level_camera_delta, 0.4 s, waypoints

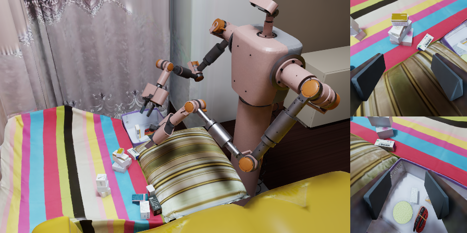R -166 987 1481, -46 70 -54, -76 0 64, 42. L -118 952 1182, -63 76 15, 23 -1 97, 60. Camera 1122, 0 56 83, 100 0 0

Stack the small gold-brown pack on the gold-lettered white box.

done
